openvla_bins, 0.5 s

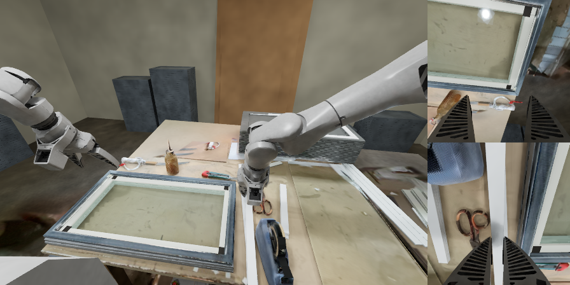R 138 204 681, 7 61 79, -99 -6 13, 22. L -424 82 640, 2 55 83, -100 1 2, 119. Base. Camera 573, -1 -86 -51

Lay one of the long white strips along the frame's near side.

127 123 126 128 128 128 0 128 128 128 128 128 128 252 128 128 128
